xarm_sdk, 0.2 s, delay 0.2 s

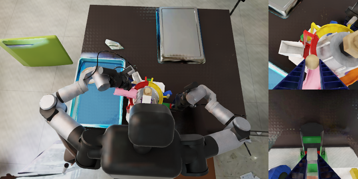R 320 -218 87, 3 25 -97, -100 10 -1, 20. L 403 51 270, 26 -63 -73, -86 -50 13, 30. Camera -47 22 1341, 35 2 -94, 4 -100 -1
right.set_servo_cartesian([320.4, -218.0, 87.1, -179.6, 14.8, -95.5])
right.set_gripper_position(164)
left.set_servo_cartesian([402.7, 51.4, 270.1, 170.2, -42.6, -53.0])
left.set_gripper_position(243)

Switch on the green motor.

right.set_servo_cartesian([319.0, -227.3, 86.4, -179.6, 14.8, -95.5])
right.set_gripper_position(114)
left.set_servo_cartesian([441.9, 49.6, 255.0, 175.6, -45.2, -57.6])
left.set_gripper_position(188)
